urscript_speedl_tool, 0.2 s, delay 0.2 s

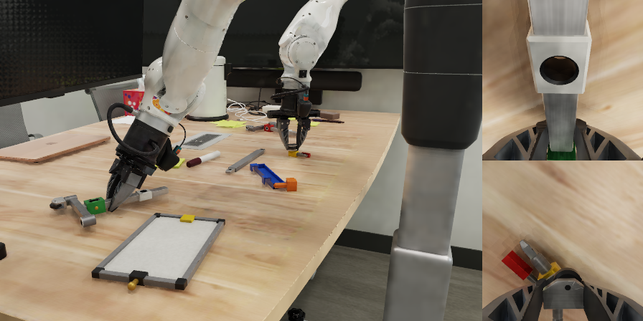R 141 258 1071, -1 100 2, -97 -1 -24, 27. L -243 273 680, -44 83 -33, 59 -1 -81, 16. Camera 294, 0 27 96, 100 0 0

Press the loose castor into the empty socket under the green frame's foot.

speedl(in_tool([0.015, 0.035, -0.093, -0.01, 0.03, 0.28]), a=5) # right
rq_move(255) # right
speedl(in_tool([0.012, 0.007, -0.069, 0.20, -0.02, 0.30]), a=5) # left
rq_move(255) # left
